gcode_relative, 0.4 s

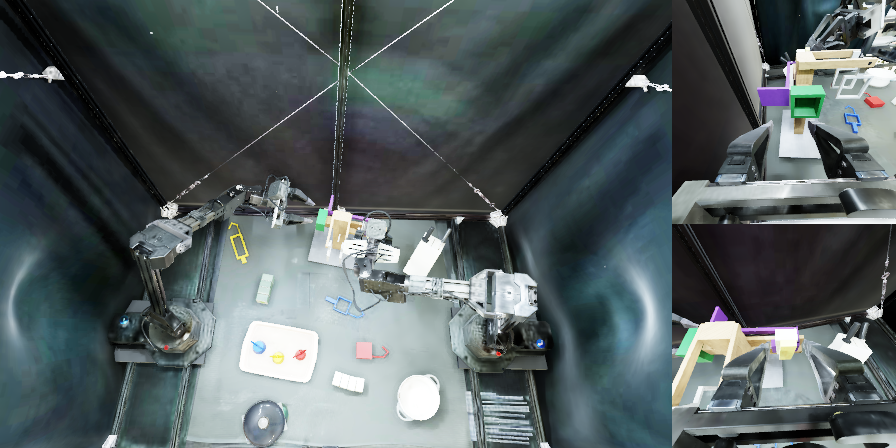R 258 -113 230, 86 -18 -49, -19 -98 2, 48. L 346 78 175, -10 -96 -28, -99 11 -3, 53. Camera -205 21 1227, 44 -2 -90, 1 -100 3

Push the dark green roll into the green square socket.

T1 G91 G1 X-18.1 Y27.8 Z32.9 A1.6 B-5.4 C4.2 S47.8
T2 G91 G1 X-24.2 Y13.9 Z-13.2 A1.6 B-1.4 C-9.3 S54.0
